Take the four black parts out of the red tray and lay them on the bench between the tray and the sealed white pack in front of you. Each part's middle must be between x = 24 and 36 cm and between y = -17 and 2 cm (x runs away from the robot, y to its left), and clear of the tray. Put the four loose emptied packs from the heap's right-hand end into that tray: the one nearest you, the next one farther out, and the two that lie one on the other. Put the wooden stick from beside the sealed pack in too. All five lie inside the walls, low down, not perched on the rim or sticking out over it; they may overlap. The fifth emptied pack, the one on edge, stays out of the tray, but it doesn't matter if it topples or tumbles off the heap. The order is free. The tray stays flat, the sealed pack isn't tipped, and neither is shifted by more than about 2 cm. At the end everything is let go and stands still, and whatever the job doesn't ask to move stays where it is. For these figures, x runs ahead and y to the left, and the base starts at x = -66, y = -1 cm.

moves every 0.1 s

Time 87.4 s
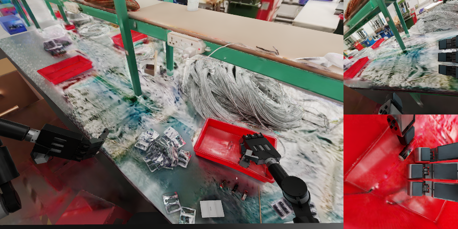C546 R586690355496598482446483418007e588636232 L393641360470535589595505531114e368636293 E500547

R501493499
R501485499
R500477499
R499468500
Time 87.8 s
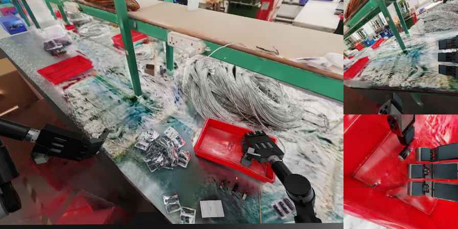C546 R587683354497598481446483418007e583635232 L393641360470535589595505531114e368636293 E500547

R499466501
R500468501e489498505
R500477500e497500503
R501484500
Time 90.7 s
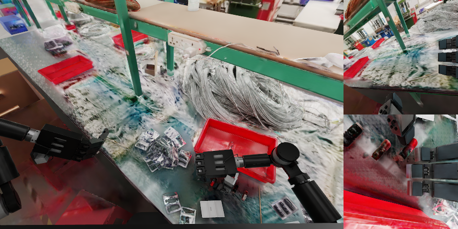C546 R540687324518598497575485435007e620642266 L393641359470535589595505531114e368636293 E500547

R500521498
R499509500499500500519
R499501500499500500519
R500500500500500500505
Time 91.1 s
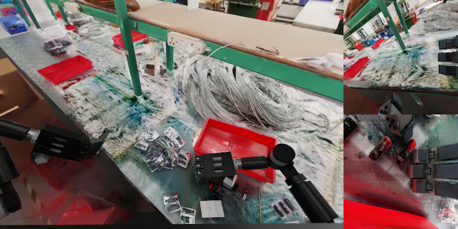C546 R539689324517598496575484436025e619642266 L393641360470535589595505531114e368636293 E500547

hold
hold
hold
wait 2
R500489500
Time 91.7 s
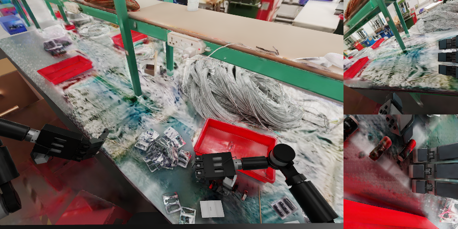C546 R539689324518598496575484436024e619642266 L393641359470535589595505531114e368636293 E500547

R501478499
R508473495500504500500
R515471491500508500500
R527481481500514499510
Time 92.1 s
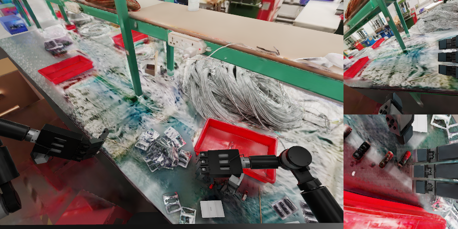C546 R544678321517598494569484429028e624640257 L393641359470535589595505531114e368636293 E500547

R538491473500520499510
R547497467499524499509
R551501460498526498507
R554503460497528498508
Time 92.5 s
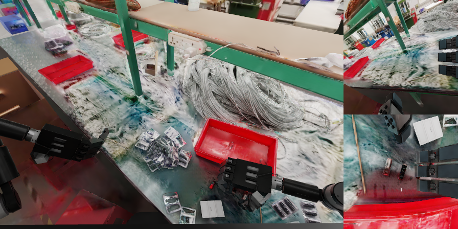C546 R564676307516598488538482409044e633627223 L393641360470535589595505530114e368636293 E500547

R552503458496527499509
R545503462496525499507
R539502466497522500505
R528500478498516501500
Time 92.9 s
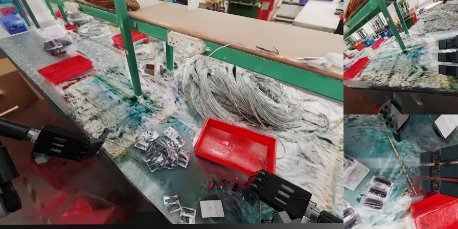C546 R582677294512597481506480402053e626606196 L393641360470535589595505530114e368636293 E500547

R517499484498511501500
R509500493499506500500
R501500498
hold
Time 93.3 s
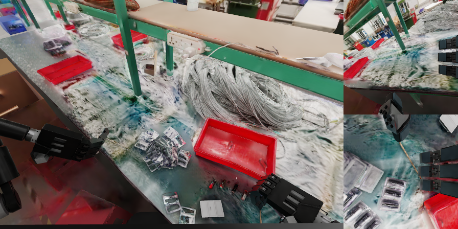C546 R586677291510597478498478402054e622601192 L393641360470535589595505531114e368636293 E500547

hold
R500510501
R500520502
R499522502
R499520502
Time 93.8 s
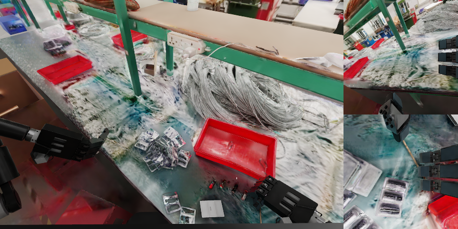C546 R586684292510597479498479402053e620604193 L393641360470535589595505531114e368636293 E500547

R496511491
R492502480
R490500469
R489500463
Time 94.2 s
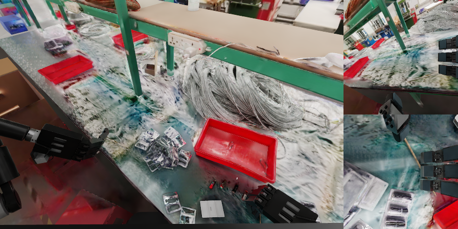C546 R583686282511597480499480402054e614600190 L393641360470535589595505531114e368636293 E500547

R487500459
R487500457
R487500456
R486499457e492472490
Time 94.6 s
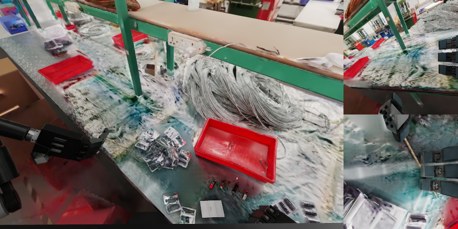C546 R577686264510597480498480402054e604589184 L393641360470535589595505531114e368636293 E500547

R486499457e498473491
R487499457
R487499457
R487500457
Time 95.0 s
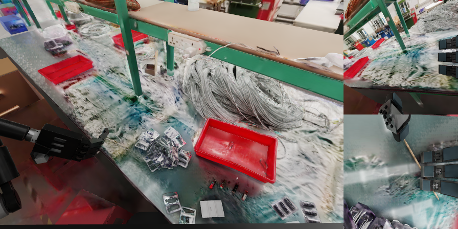C546 R572686246510597480499480402054e601579181 L393641360470535589595505531114e368636293 E500547

R486500458e504484496
R486499458e510485497
R488499460
R490500464
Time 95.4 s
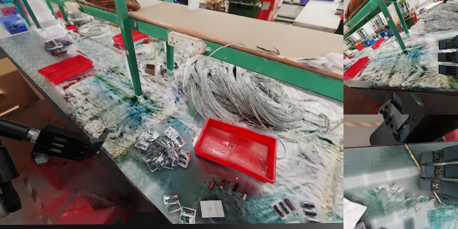C546 R567686229510597480498480402054e602573180 L393641360470535589595505531114e368636293 E500547

R491500471
R492499477e510497499
R494490486500498500500e517488498
R496481493499496500500
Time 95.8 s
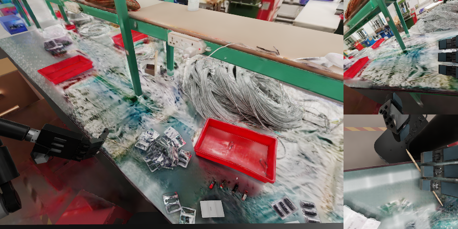C546 R563683220510597479500479402054e605570180 L393641360470535589595505531114e368636293 E500547

R493483489497490500489
R488486482496484500489
R484491477495479500484e531488501
R481497472493475500482e536495503
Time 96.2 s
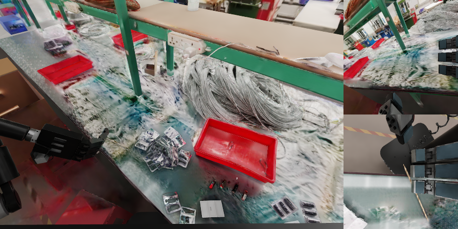C546 R557678212516596476525472407024e613563180 L393641360470535589595505531114e368636293 E500547

R484500473494476499489
R485500478496478499485
R489501485497484499500
R493501490499489499500
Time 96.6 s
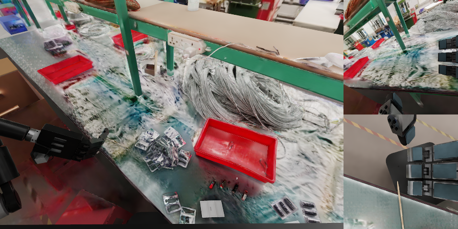C546 R551678203524594475549466420009e621565181 L393641360470535589595505531114e368636293 E500547

R497500495499495500500
hold
hold
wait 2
R504500507501504500500
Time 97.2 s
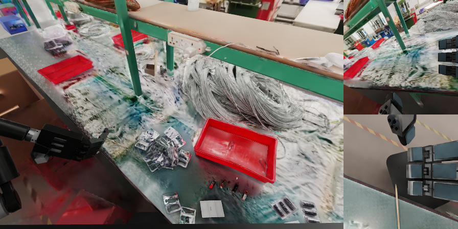C546 R551677202524594475551466421009e622565181 L393641360470535589595505531114e368636293 E500547

R508500514502508500500
R513499522503513500514
R517498529504518500514
R520498535505522501519
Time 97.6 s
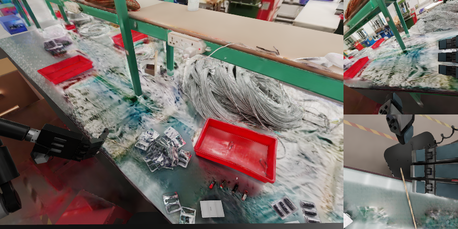C546 R557677213519595476532471410030e618563180 L393641360470535589595505531114e368636293 E500547

R521498539506524501516
R519498535505522501516
R517498531504519501511
R513498522503513500508
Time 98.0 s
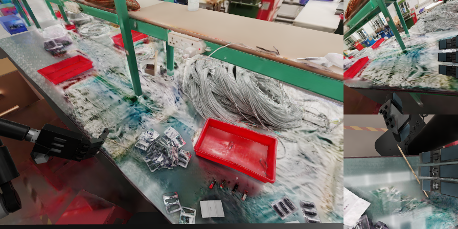C546 R565676227511597478504478403055e611563180 L393641360470535589595505531114e368636293 E500547

R508499515503509500505
R504500507501505500500e504501500
R501500502e508500500
hold
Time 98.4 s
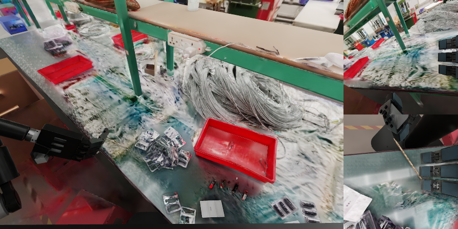C546 R567676230510597479498479402057e611564180 L393641360470535589595505531114e368636293 E500547

hold
hold
R501511504
R502521506
R502523505
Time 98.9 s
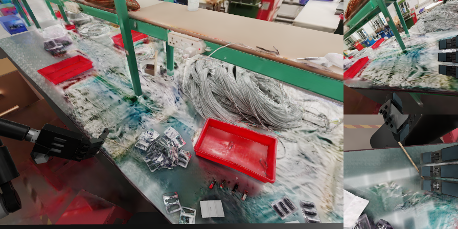C546 R567681231509597479498479402057e612568180 L393641360470535589595505531114e368636293 E500547

R501522503
R498512494
R497503486e503501500
R496501481e503499500
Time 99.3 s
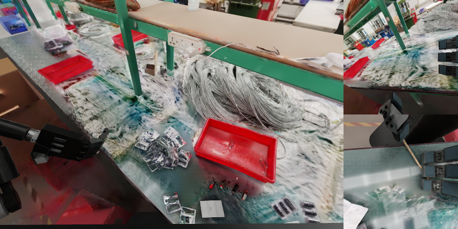C546 R567686229510598481498481402057e612573180 L393641360470535589595505531114e368636293 E500547

R495500479
R495500482
R496501484
R497492490500499500500
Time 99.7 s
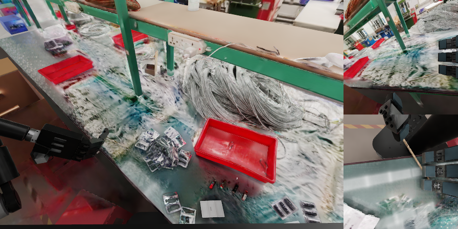C546 R565685221510597480498480402057e611572180 L393641360470535589595505531114e368636293 E500547

R497482495499497500500
R492482490497492500487e515479500
R488484483496487500487e520481501
R483490477495482500483
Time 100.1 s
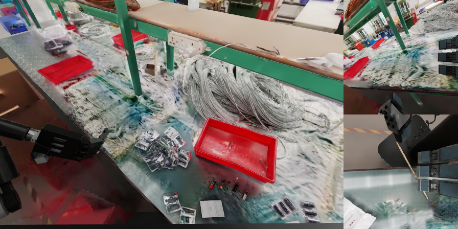C546 R561679216513596477512475404033e617564180 L393641360470535589595505531114e368636293 E500547

R479496473493478500481
R480499475494479500489
R482500479496481500485
R488501484497486499500
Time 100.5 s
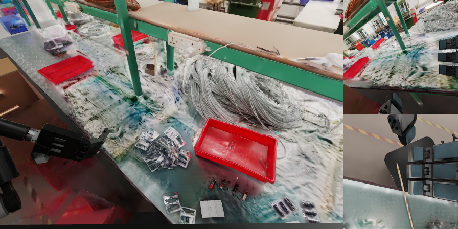C546 R552678205520594473539467414010e625564182 L393641360470535589595505531114e368636293 E500547

R492501489498490499500
R496500495499495500500
hold
hold
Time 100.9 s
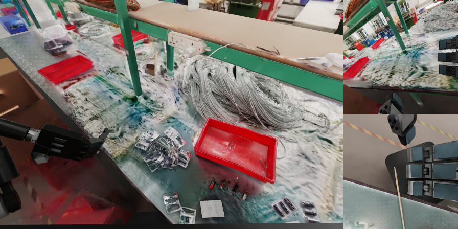C546 R551678203522594473545466417009e627567182 L393641360470535589595505531114e368636293 E500547

hold
R499511499500498500500
R498522497500497500500
R499535499501497499500
R500543500502498499500
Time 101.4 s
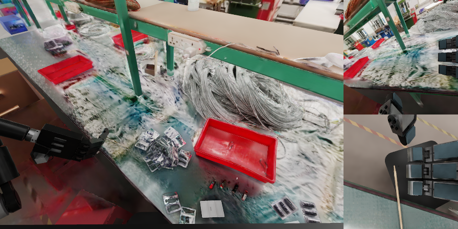C546 R550689202524594475548466419009e627575183 L393641360470535589595505531114e368636293 E500547

R502537499
R504528497501500500500
R513514493
R520503489
